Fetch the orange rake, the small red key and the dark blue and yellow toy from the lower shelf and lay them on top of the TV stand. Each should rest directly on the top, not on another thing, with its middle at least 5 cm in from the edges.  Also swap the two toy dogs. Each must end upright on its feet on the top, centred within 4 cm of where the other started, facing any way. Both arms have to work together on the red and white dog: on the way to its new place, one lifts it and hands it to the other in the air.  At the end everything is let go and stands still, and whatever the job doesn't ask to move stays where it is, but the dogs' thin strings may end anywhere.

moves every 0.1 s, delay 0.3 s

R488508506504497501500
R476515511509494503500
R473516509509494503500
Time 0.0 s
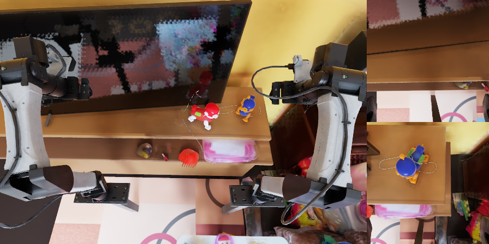C562 R588639352502588548600498499098 L411642356501590544600499499098

R470516505510493504500
R468517506511492504500
R469519504510493505500
R468522501509492505500
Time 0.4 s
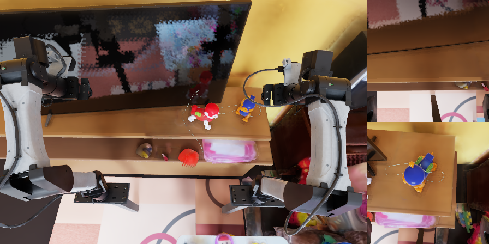C562 R582644356499583555600498506098 L411642356501590544600499499098

R467524500509491505500
R468524498508491505500
R468525495508490505500
R468526493508489505500
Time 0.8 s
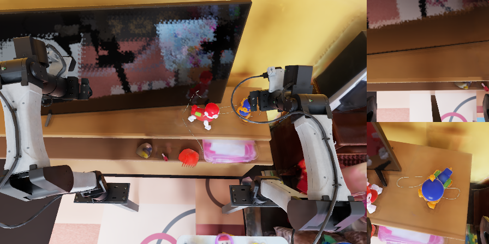C562 R572651359491575565599498517098 L411642356501590544600499499098

R467527492507489506500
R467529491507488506500
R467530489506488506500
R468530487505488506500
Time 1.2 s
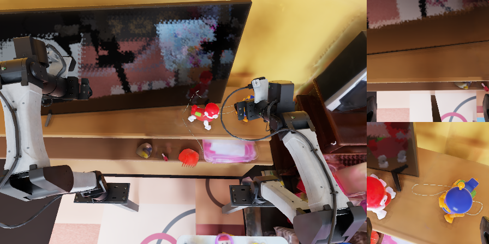C562 R562661359480568571596498529098 L411642356501590544600499499098

R468528489505488506500
R471525492504489505500
R475522493503491505500
R481517495501493504500
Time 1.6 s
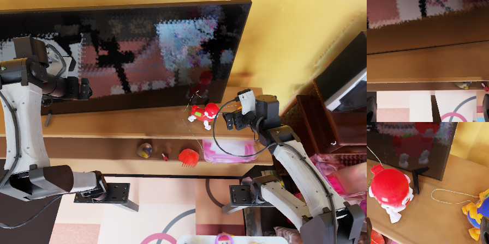C562 R551671357468560573591498542098 L411642356501590544600499499098

R484515497500495503500
R485511500500496503500
R486509501500497503500
R489508501499498503500
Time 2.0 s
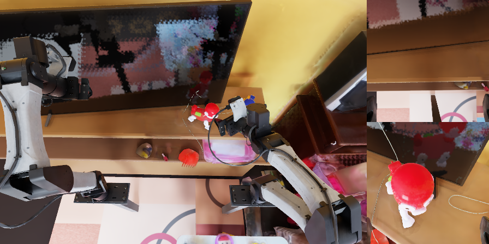C562 R544677356459555573587498550098 L411642356501590544600499499098

R491508501499498503500
R491507501
R491507501500498502500
R491506500500498502500
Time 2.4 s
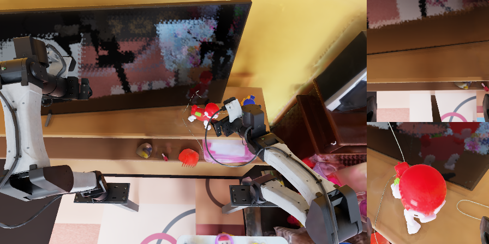C562 R540680357456554572585499553098 L411642356501590544600499499098

R494505500
R496504499
R497502499
R497501498
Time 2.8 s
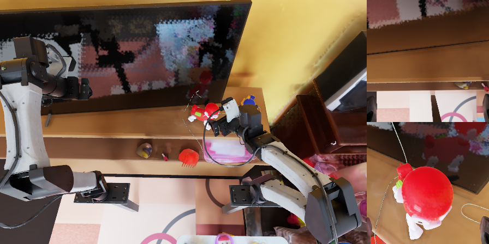C562 R538682358454553571584499555098 L411642356501590544600499499098

R498501498
R498501499
hold
hold
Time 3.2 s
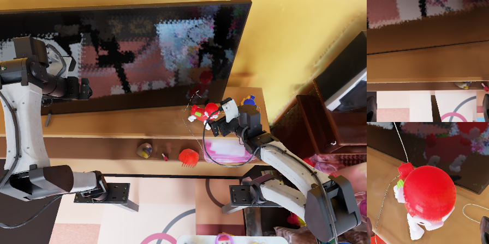C562 R537682358454553571584499555098 L411642356501590544600499499098

hold
hold
hold
hold
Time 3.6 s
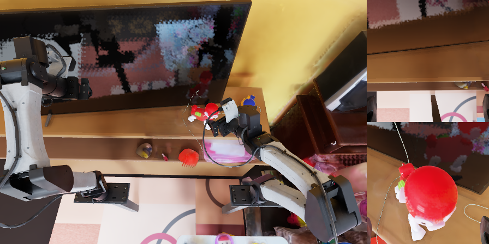C562 R537682358453553571584500555098 L411642356501590544600499499098

R494506509
R489512519
R486518524
R486515525
R490503520
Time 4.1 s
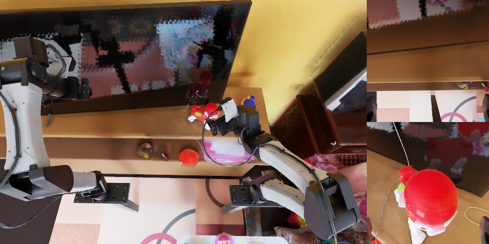C562 R536683360453552571584500555098 L411642356501590544600499499098

R491495519
R491492519504501501500
R493491516503501501500
R497490512503501501500
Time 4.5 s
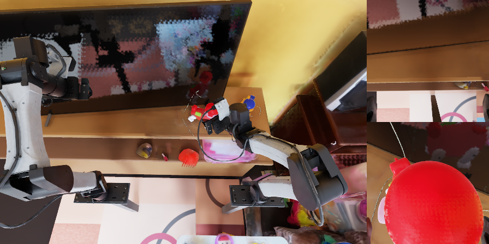C562 R533692365453555569583502556098 L411642356501590544600499499098

R498487510503502501494
R498487510504502501494
R498487510503501501488
R499487510503501501488
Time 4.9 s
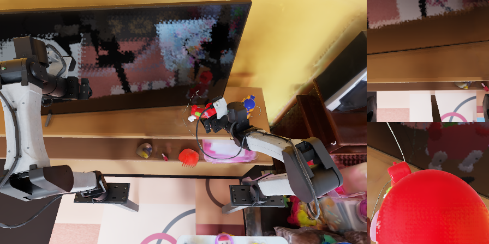C562 R531693367452555568583502556097 L411642356501590544600499499098

R499490508503501500488
R501496504501501500488
R502500502500501499488
R502500502500501499488
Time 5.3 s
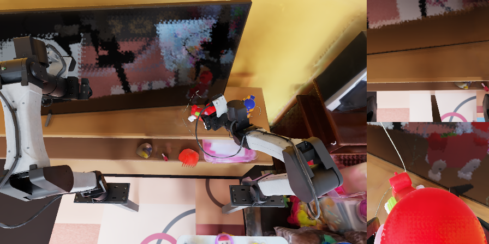C562 R530690368452553570583502556081 L411642356501590544600499499098

R501500501500501499488
R500500500500500500488
R501500500500500500494
R501500500500500500494
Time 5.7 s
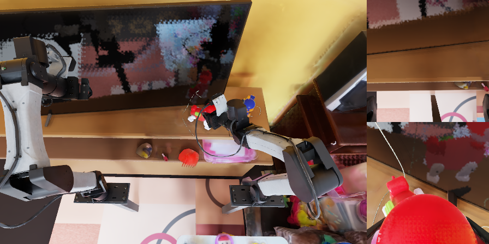C562 R530690369452552570583501556065 L411642356501590544600499499098

R500495500500500500494
R500490499500500500504
R500480499
R500471499
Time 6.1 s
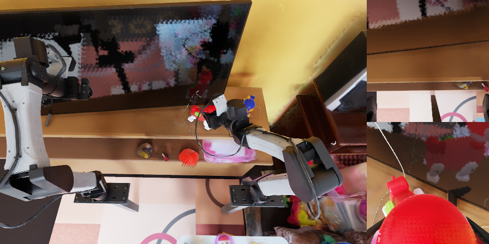C562 R530690369452553570583501556065 L411642356501590544600499499098

R499472502504500501500
R498474505506500503500
R498481504505500503500
R499485502504500502500
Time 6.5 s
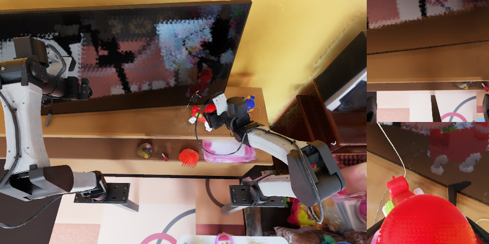C562 R531688368454557568583502555065 L411642356501590544600499499098

R498485502504499502500
R498485502505500502500
R498486502504499502500
R499491502503500502500
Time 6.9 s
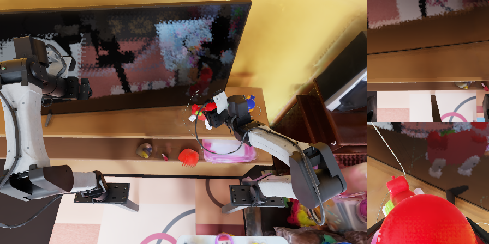C562 R531686369454556568583502555065 L411642356501590544600499499098

R499494502
R499497501
hold
hold
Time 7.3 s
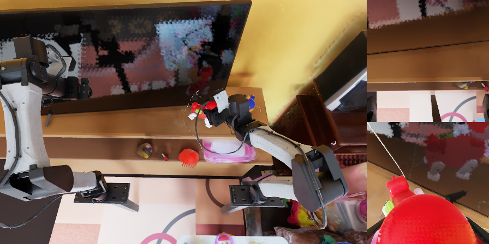C562 R531683369453554570583501555065 L411642356501590544600499499098

R501498498500492500500
R502498495500485500500
R501497493500477500500
R498497489500473500500
R495496487501470501500
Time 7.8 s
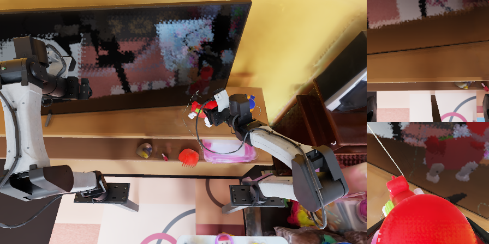C562 R531682369451553570582501557065 L411642356501590544600499499098

R494498486501468501500
R494503485500467501500
R494505484500467501500
R494511484501468502500
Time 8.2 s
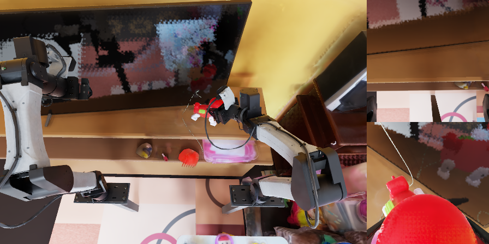C562 R534680369439553559569501572065 L411642356501590544600499499098

R495514485502470503500
R495514487502476504500
R495513489502482504500
R495511491501487505500
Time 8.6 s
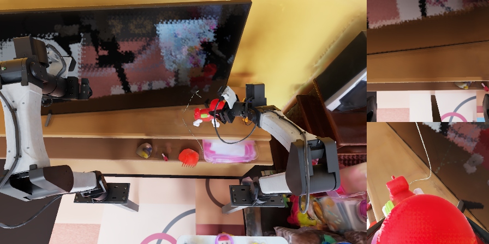C562 R534681366426555539548502588065 L411642356501590544600499499098

R497513491499491504500
R498514491497493504500
R498513492496494504500
R498515492496495504500
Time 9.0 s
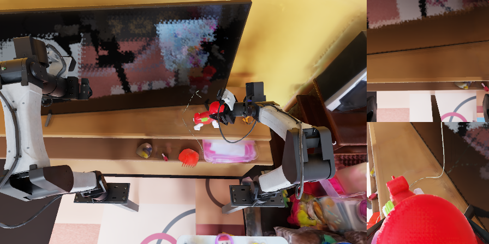C562 R533685365421554529534498594065 L411642356501590544600499499098

R499516492496496503500
R499514491495497503500
R499514490494497503500
R499513490494497503500
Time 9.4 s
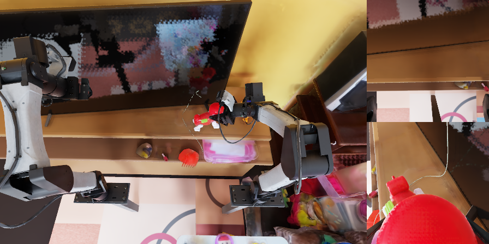C562 R533686365420553528531497595065 L411642356501590544600499499098

R499512489494498504500
R499512489494498504500
R499512488493498503500
R499513489493498503500
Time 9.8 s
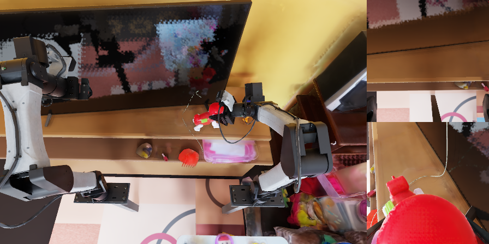C562 R533687365420553528530496595065 L411642356501590544600499499098

R500509491495499502500
R500505494497499501500
R500501497498499500534
R500500499499500500534
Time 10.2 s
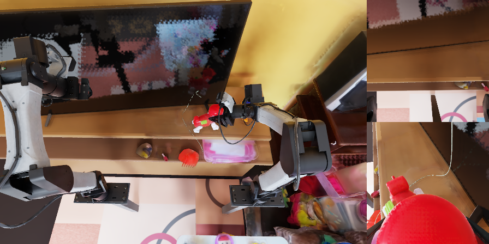C562 R533689364418552525529500596065 L411642356501590544600499499098

R501500502501500499519
R501501503
R501501503
R501501503
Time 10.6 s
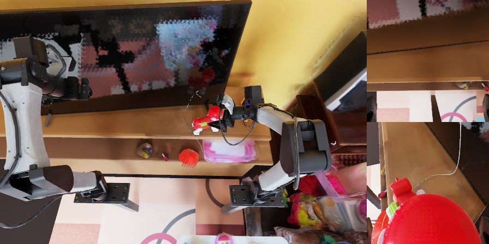C562 R533689362417551522528503596097 L411642356501590544600499499098

R501501503
R501501503
R501501503
R501500502
R500500502
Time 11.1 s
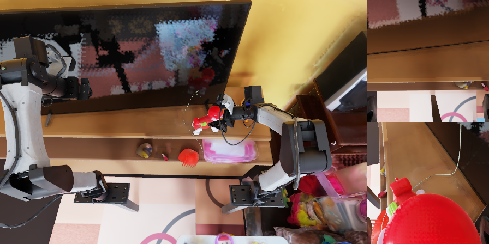C562 R533689362417551522528503596098 L411642356501590544600499499098

R500499502
R500499501
R500498501
hold
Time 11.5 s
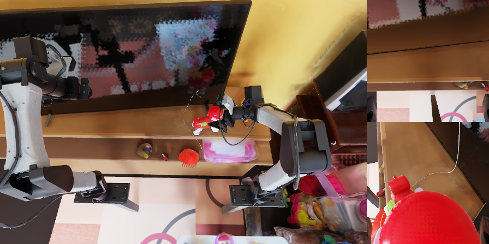C562 R533690362418552523528502596098 L411642356501590544600499499098

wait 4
R504494499 L513507501502505500500
R508489498 L527514502503510501500
R510485498 L535518501504512501500
R510480497 L537516499505513500500
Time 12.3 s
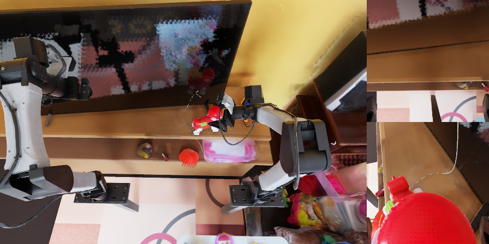C562 R533690362418552523528502596098 L411643356501589545600499499098

R509476497504499502500 L536516498505512499500
R508474497504498502500 L537518499505512499500
R505479497504498502500 L526513498503508499500
R508480498504500503500 L526513498503508498500
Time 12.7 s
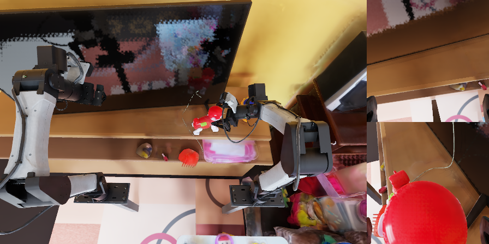C562 R537688362419554523530505595098 L423649358508588547599500484098

R512479497503502503500 L530514500505510498500
R516476497503503503500 L537518499505513498500
R510479498504502503500 L525512497503508498500
R511481499504503503500 L525512497503508498500
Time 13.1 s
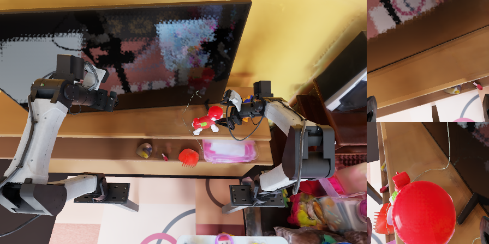C562 R540683361419554524531504595098 L433655358515586550596500471098

R514483498503505504500 L530513499504510497500
R518481499502507504500 L537518498504513497500
R511485497502504504500 L526513497502509497500
R511487496501504504500 L527514497502510497500
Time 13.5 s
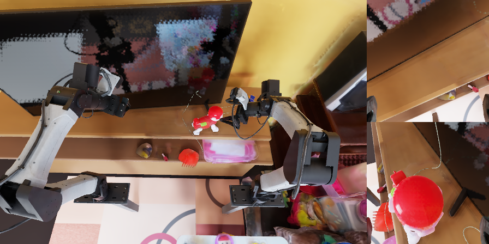C562 R545679362420553529536503593098 L443660358522583551592501460098

R513487497501506504500 L532515499503512496500
R517485497501507504500 L539520497503515496500
R518487496500508504500 L540523497502517496500
R518489496499508504500 L541526497501517496500
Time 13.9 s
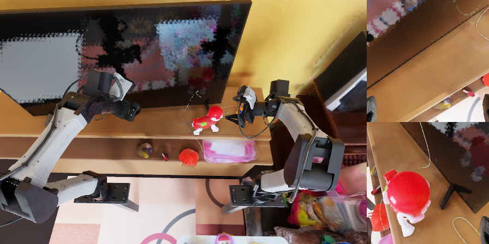C562 R551676363422551536542501591098 L452665359529581552586502450098

R518490496500508504500 L541527496501518497500
R517492496500508504495 L541527495501518497500
R518495495499509504495 L541527494501519497500
R517498494498509505500 L539526494500519497500
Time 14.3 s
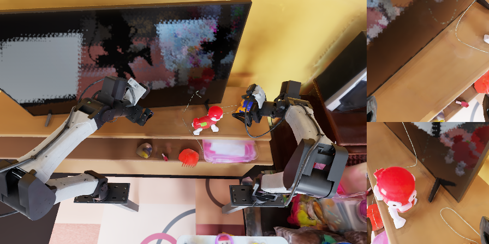C562 R559673363426550544551500586098 L465671360540576551578501437098

R517503493498509504500 L539527493500519497500
R517507493497509504500 L540527493501520496500
R516509493497508504500 L538526492500519496500
R516512492497509503500 L538527491500520496500
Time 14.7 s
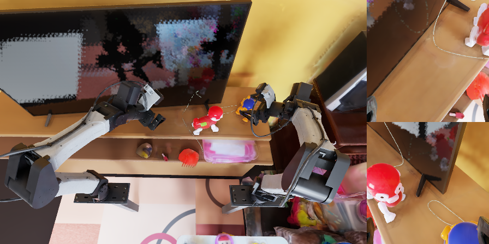C562 R567671364431549553560498580094 L478679360550574545566501425098

R516516492497509502500 L539526491500520496500
R515518492497509502500 L539527490500520496500
R514519494496509502500 L539526490500520496500
R511520496496509501500 L539523491500519496500
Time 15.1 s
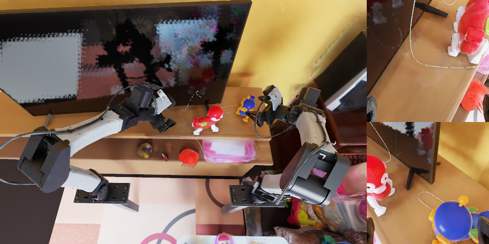C562 R574673364436549559568499574094 L490687360561570538552501415098

R509520497495508501500 L537518493500517496500
R507519495494507502500 L533509497501515495500
R503516497495505502500 L531499502503512494500
R499515498495504503500 L529495503503510494500
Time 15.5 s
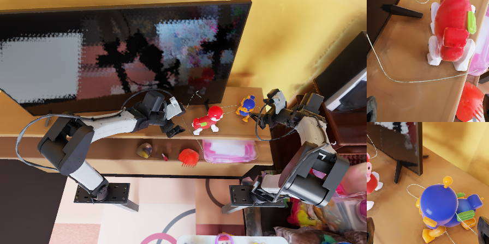C562 R579677364442549565573498568094 L501698358567569526538498407098

R496515499495503503500 L526495502503509495500
R494515498494503503500 L523495501502507496500
R494514497494502503500 L520495502502506496500
R493514496494502503500 L519494502502506496500
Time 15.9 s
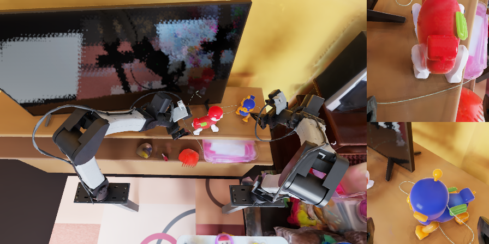C562 R581679365445549568576497564094 L508702358571568520529498404098

R493514496495501503500 L518494502502506496500
R493513496495501503500 L518494502502506496500
R492513496495501503500 L519494502502506495500
R493513496495501503500 L516493502502505496500
